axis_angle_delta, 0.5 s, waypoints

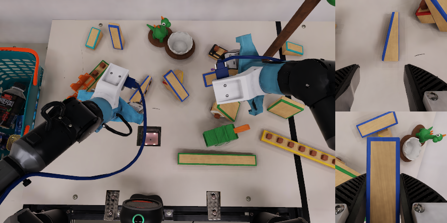R 362 -152 176, 43 35 -83, 80 28 53, 31. L 321 100 83, 45 -16 -88, -38 -93 -2, 57. Camera 117 -22 690, 28 1 -96, 1 -100 0

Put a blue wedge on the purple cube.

right position: 0.0 0.0 0.0; rotation: -0.92 -0.38 0.05 0.1; gripper: 0.0
left position: -0.2 -1.1 -1.1; rotation: -0.70 -0.71 0.02 1.5; gripper: 5.8
